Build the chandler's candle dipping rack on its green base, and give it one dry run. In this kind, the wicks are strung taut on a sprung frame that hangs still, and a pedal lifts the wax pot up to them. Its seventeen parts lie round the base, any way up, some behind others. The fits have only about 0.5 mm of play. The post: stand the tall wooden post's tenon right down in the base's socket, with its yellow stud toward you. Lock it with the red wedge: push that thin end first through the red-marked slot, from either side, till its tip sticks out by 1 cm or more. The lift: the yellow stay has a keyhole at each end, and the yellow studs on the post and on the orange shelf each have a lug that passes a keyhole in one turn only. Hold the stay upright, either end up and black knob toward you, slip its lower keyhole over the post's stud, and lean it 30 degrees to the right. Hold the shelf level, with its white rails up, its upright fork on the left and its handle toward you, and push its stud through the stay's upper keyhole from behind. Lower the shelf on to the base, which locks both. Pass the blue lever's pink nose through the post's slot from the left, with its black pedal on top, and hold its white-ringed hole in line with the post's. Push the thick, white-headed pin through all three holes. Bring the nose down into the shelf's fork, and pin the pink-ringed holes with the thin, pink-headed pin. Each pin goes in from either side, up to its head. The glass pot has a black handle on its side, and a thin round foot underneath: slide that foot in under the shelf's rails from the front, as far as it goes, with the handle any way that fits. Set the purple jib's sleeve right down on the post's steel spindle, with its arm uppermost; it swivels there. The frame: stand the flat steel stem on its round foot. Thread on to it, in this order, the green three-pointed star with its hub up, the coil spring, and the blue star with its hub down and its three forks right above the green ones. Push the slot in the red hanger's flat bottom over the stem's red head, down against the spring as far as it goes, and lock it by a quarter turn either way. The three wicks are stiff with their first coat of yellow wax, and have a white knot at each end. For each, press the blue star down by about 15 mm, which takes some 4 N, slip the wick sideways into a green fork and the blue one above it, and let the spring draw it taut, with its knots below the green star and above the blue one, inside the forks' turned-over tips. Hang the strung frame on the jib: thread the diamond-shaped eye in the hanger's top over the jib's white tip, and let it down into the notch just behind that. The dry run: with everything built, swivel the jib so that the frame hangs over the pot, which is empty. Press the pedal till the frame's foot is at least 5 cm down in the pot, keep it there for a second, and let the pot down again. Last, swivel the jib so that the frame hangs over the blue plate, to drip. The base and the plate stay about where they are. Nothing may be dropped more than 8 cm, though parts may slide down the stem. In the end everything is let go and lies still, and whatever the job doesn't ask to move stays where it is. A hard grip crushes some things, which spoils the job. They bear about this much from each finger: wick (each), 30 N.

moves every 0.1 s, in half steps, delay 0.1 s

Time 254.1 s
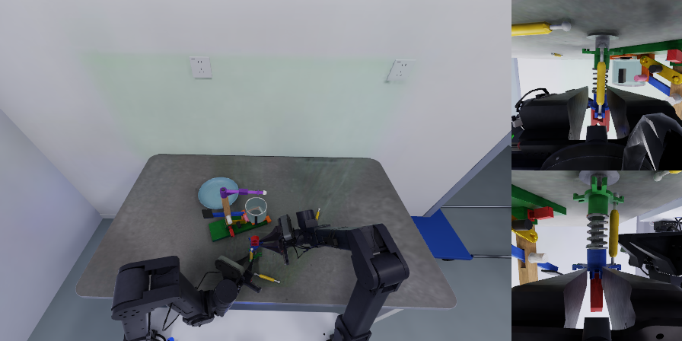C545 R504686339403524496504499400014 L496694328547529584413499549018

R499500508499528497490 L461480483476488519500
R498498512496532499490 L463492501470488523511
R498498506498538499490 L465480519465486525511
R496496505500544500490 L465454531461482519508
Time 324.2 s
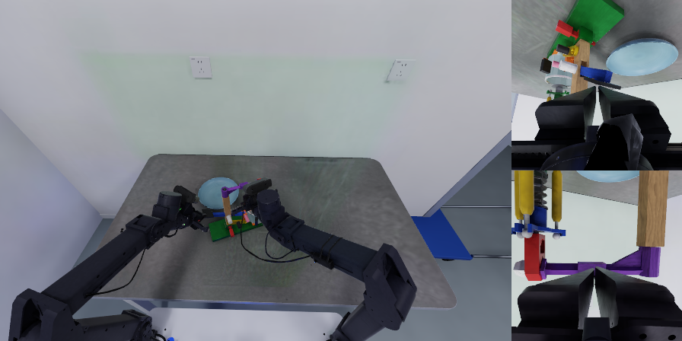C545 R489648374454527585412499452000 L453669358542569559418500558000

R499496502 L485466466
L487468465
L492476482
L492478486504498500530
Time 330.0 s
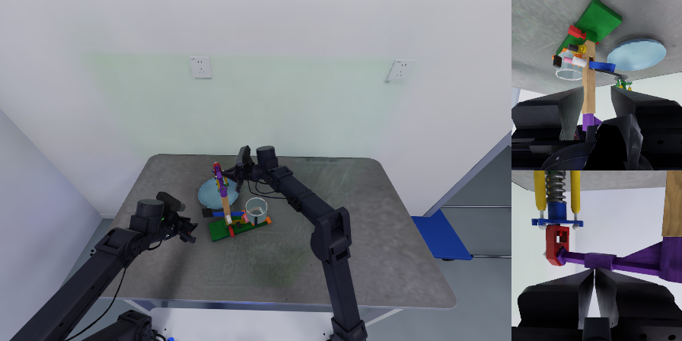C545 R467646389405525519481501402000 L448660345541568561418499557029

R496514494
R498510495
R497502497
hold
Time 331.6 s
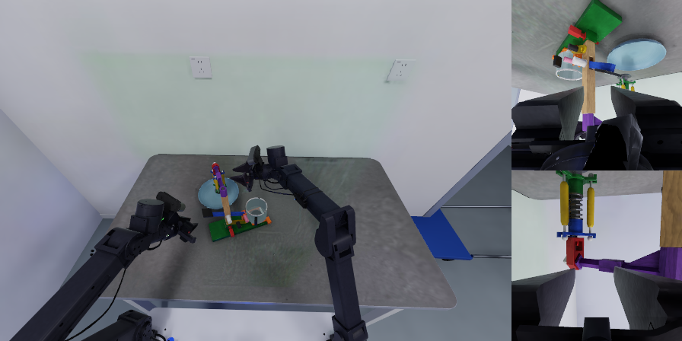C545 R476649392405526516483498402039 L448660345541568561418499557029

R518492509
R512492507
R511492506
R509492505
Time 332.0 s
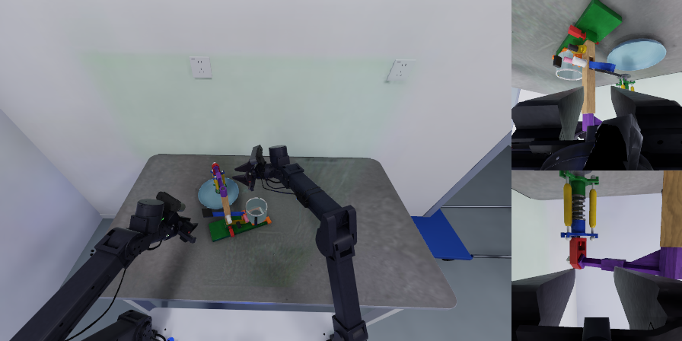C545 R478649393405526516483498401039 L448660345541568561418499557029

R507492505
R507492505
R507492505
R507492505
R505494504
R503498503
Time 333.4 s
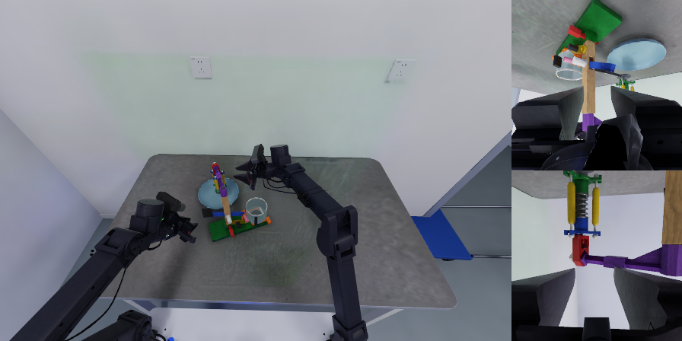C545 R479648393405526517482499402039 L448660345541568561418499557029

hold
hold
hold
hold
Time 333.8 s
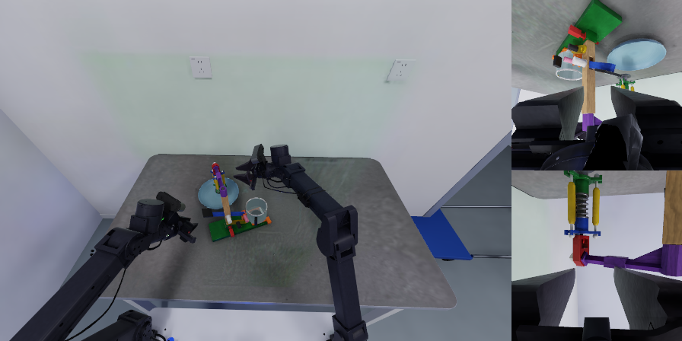C545 R479648393405526517482499402039 L448660345541568561418499557029

hold
hold
hold
hold
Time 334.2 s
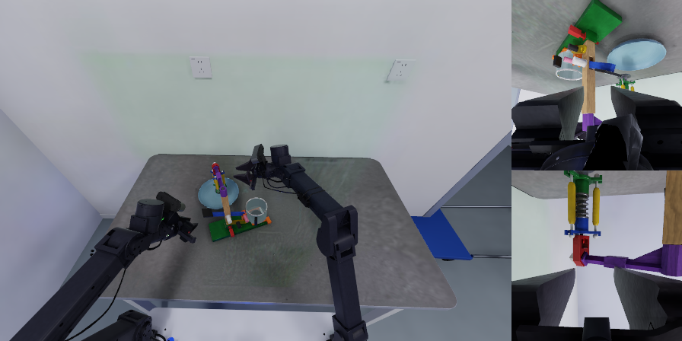C545 R479648393405526517482499402039 L448660345541568561418499557029

done
